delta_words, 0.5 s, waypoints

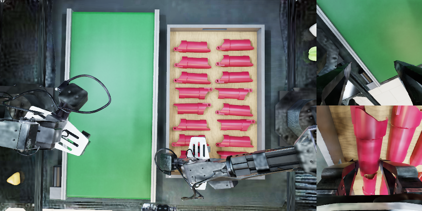R 126 846 -146, 25 97 0, 2 0 100, 37. L -243 660 -46, 2 100 -2, 86 -3 -50, 64. Camera 885, -3 100 3, 100 3 0

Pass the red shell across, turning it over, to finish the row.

R down 8 near 2 tipright 1 close 37 L left 4 up 3 away 5 tipaway 1 cw 1 tipleft 1 open 1
